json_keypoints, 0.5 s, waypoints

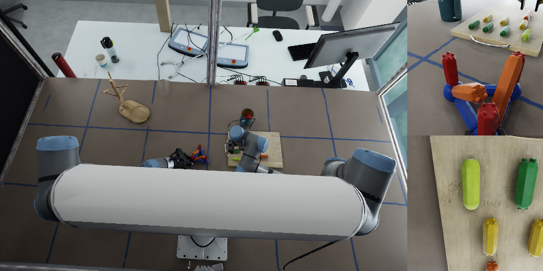R 438 -277 70, 1 -45 -90, 100 1 1, 36. L 400 90 20, 39 -67 -63, -86 -50 0, 34. Camera -144 5 1489, 44 1 -90, 4 -100 1
{"right": {"points": [436.5, -223.2, 177.9, 409.9, -276.9, 70.3, 465.6, -276.5, 70.7]}, "left": {"points": [352.9, 169.8, 95.8, 376.2, 76.0, 19.7, 423.1, 103.3, 19.8]}}

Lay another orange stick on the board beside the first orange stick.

{"right": {"points": [412.6, -66.3, 224.6, 385.8, -87.1, 106.1, 441.6, -87.7, 106.8]}, "left": {"points": [351.7, 171.3, 93.2, 389.3, 86.5, 16.4, 406.9, 96.7, 16.4]}}
